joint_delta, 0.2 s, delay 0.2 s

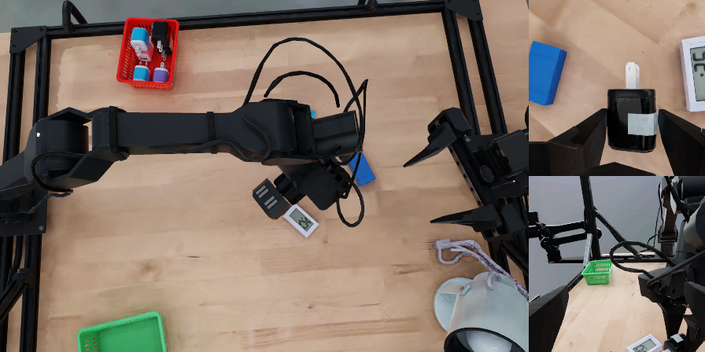R joints 16 1 2 1 -1 3, -58 -226 220, -25 97 2, 96 25 -8, 80. L joints 3 142 125 -54 9 57, -6 -98 58, -16 -33 -93, -57 80 -18, 34. Camera -129 1 722, 21 -2 -98, -8 -100 0

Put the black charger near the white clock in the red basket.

L552441421498457328466
